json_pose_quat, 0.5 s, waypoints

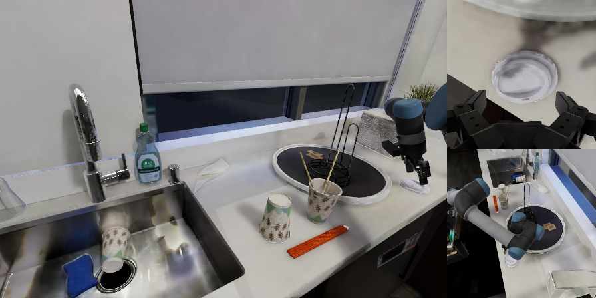R 507 -411 47, -24 -34 -91, 82 -58 0, 85. Camera 129 555 457, 84 -35 -41, -37 -93 3
{"arm": {"position": [0.507, -0.411, 0.047], "rotation": [0.100, 0.867, 0.450, -0.190], "gripper": 0.085}}

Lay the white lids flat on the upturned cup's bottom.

{"arm": {"position": [0.504, -0.415, 0.022], "rotation": [0.099, 0.867, 0.450, -0.191]}}
